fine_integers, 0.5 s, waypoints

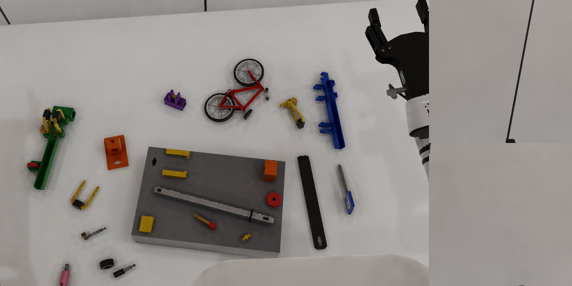R 517 -274 216, 99 6 10, 4 -99 15, 62. L 493 354 185, 98 8 18, 4 -98 21, 62. Camera 87 33 753, 42 -4 -91, -10 -100 0
51701,-27443,21576,20470,2196,22753,6200,49308,35425,18459,19213,2853,23307,6200

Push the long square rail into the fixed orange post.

44791,-16774,15531,24970,8864,18857,1935,49308,35425,18459,19213,2853,23307,6200
